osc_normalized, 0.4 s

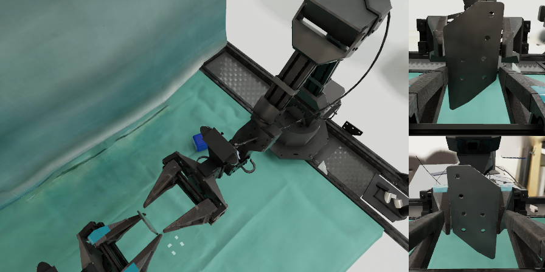R 13 -27 238, 1 99 17, 100 0 -1, 55. L 13 13 218, 0 -98 17, -100 0 1, 46. Camera -112 -27 724, 34 -30 -89, -67 -74 -1

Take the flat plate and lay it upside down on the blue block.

[-0.001, 0.083, 0.049, 0.015, -0.001, -0.001, -0.98, -0.001, 0.000, -0.002, 0.000, 0.000, 0.000, -0.20]
